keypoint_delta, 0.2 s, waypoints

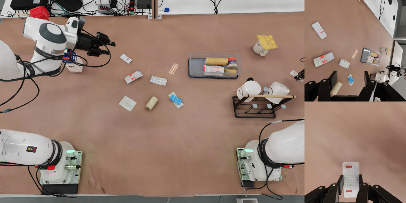R 851 965 526, -5 100 -2, -75 -5 -66, 35. L -220 749 569, 74 64 21, 61 -77 18, 62. Camera 1038, -2 93 36, 100 2 0

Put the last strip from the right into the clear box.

R466489505481499473535503518 L500500500497503499502496501
